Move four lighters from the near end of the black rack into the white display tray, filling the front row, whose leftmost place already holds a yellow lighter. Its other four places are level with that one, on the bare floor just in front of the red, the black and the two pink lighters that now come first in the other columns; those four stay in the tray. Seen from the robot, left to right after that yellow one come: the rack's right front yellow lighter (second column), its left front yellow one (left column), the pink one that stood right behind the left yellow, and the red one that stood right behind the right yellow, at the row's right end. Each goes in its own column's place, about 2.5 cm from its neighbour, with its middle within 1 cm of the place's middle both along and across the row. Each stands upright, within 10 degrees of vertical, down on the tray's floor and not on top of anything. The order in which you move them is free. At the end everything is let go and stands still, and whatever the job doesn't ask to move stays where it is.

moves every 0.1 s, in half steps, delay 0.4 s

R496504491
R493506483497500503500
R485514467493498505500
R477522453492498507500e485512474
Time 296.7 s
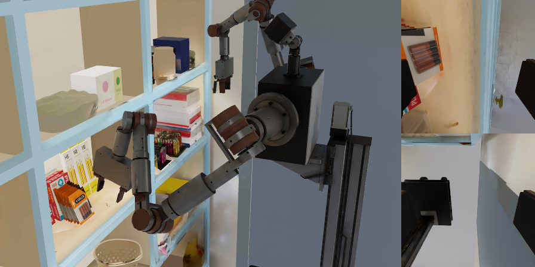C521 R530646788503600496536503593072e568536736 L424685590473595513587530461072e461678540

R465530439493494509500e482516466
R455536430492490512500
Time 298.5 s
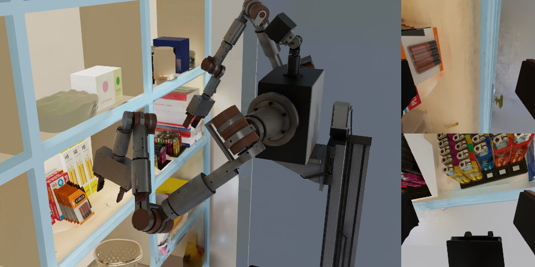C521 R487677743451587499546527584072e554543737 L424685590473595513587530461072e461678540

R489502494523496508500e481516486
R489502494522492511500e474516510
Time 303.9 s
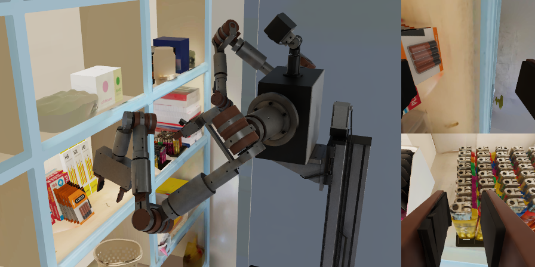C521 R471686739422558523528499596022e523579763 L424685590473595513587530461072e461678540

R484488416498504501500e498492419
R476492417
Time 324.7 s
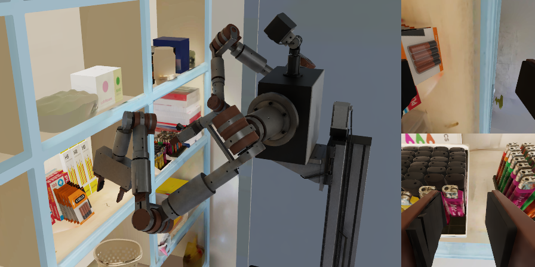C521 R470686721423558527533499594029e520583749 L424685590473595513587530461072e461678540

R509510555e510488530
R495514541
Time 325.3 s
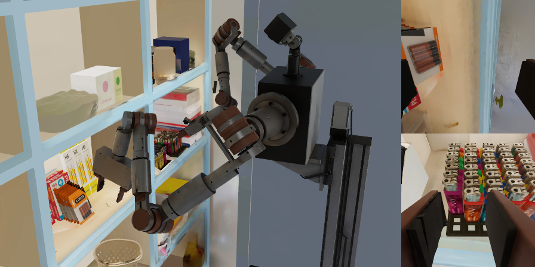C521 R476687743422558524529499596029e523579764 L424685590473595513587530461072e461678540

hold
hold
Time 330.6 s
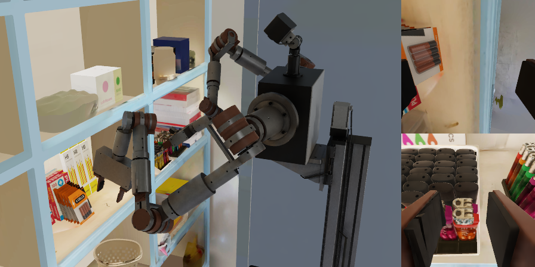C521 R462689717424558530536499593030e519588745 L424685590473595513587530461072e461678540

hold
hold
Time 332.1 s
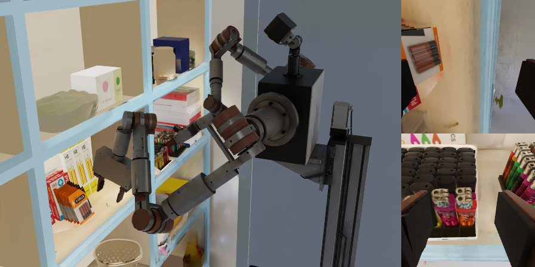C521 R468685714425559530537499593052e520585743 L424685590473595513587530461072e461678540

R508490482
R503496492
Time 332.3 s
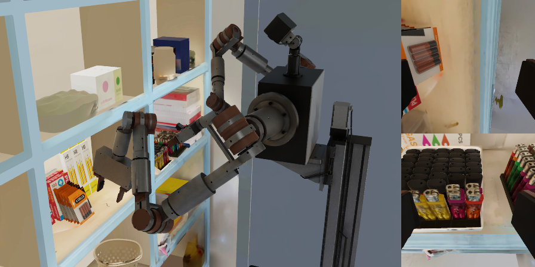C521 R470682710425559530536499593069e521583740 L424685590473595513587530461072e461678540

hold
hold
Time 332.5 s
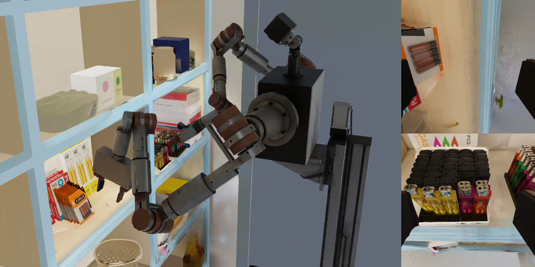C521 R472680706425559529536500593071e522582738 L424685590473595513587530461072e461678540

hold
hold
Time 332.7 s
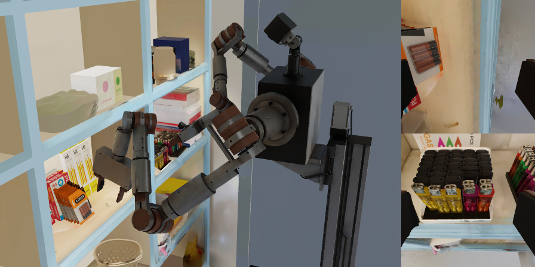C521 R473679704425559529536500593071e522581737 L424685590473595513587530461072e461678540

hold
hold
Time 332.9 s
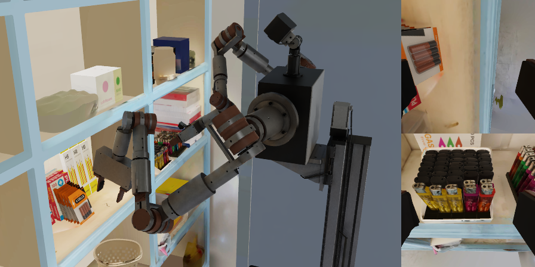C521 R473679704425559529536500593071e522581737 L424685590473595513587530461072e461678540

hold
hold
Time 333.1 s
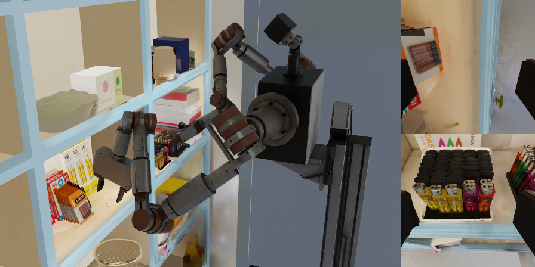C521 R473679704425559529536500593071e522581737 L424685590473595513587530461072e461678540

hold
hold
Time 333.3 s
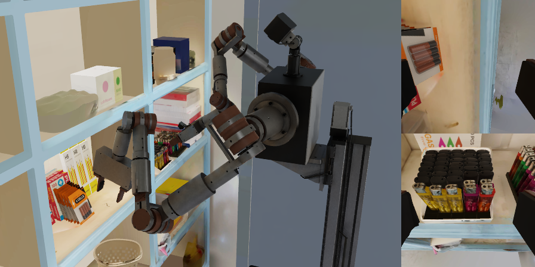C521 R473679704425559529536500593071e522581737 L424685590473595513587530461072e461678540

hold
hold
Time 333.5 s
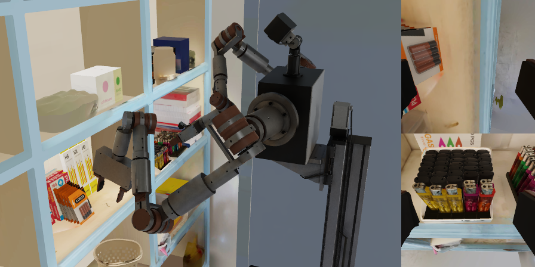C521 R473679704425559529536500593071e522581737 L424685590473595513587530461072e461678540

hold
hold
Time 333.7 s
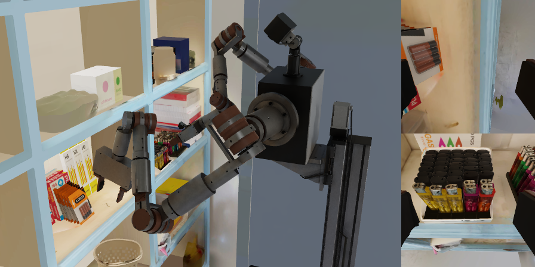C521 R473679704425559529536500593071e522581737 L424685590473595513587530461072e461678540

done
